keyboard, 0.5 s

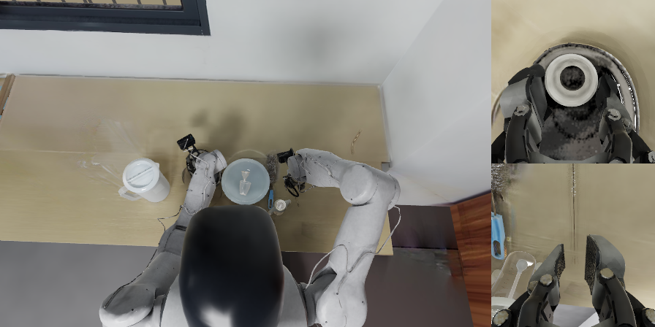R 200 1216 349, 0 100 0, 96 0 28, 20. L -223 1250 482, -38 83 42, 80 7 59, 49. Camera 1273, 0 94 34, 100 0 0

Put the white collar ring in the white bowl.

R> x1 L> r44 x42
